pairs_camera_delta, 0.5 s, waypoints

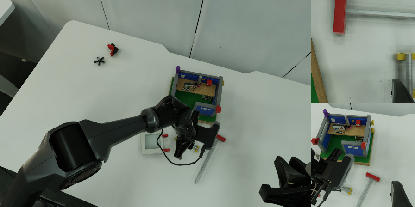R 255 117 383, 1 -45 89, 100 6 2, 23. L 123 132 684, 32 50 80, -44 83 -34, 28. Camera 733, 0 -40 -92

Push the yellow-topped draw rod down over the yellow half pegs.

R: position x=+0 y=+0 z=+0 rotation rx=+0.0 ry=-0.1 rz=+0.1 grip=-1 | L: position x=+0 y=+7 z=+7 rotation rx=-0.2 ry=-0.5 rz=+0.6 grip=+1
